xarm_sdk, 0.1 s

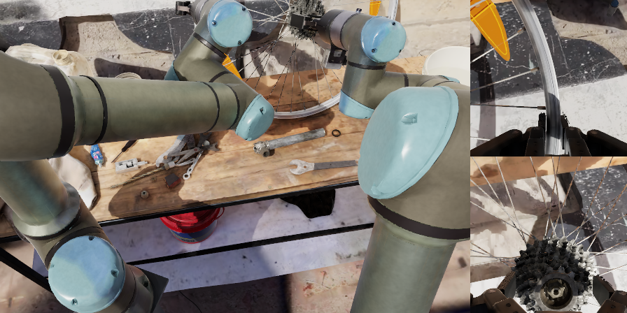R 732 90 283, 72 54 -44, -49 84 23, 88. L 629 349 327, 72 54 -44, -49 84 22, 18. Camera -97 1 841, 54 19 -82, 33 -94 0
right.set_servo_cartesian([732.4, 90.1, 282.6, 152.0, 60.0, -174.4])
right.set_gripper_position(850)
left.set_servo_cartesian([629.4, 348.7, 326.5, 153.4, 60.5, -173.3])
left.set_gripper_position(177)

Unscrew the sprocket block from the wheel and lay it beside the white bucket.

right.set_servo_cartesian([732.6, 90.1, 283.1, 152.0, 59.9, -174.4])
right.set_gripper_position(782)
left.set_servo_cartesian([629.4, 348.6, 326.5, 153.3, 60.6, -173.3])
left.set_gripper_position(0)
